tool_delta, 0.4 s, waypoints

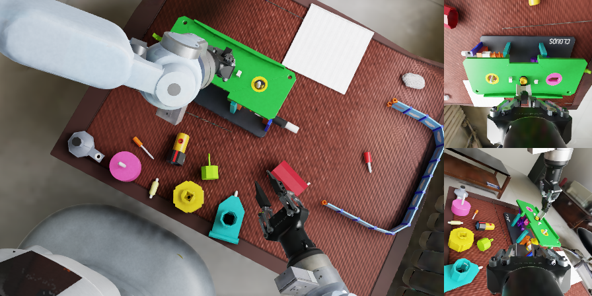R 81 940 80, -34 47 81, 64 -51 57, 32. L 8 935 331, 29 86 42, -87 5 50, 17. Camera 1118, 0 99 15, 100 0 0

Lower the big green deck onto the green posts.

R500500500500500500501 L505504505500501499483
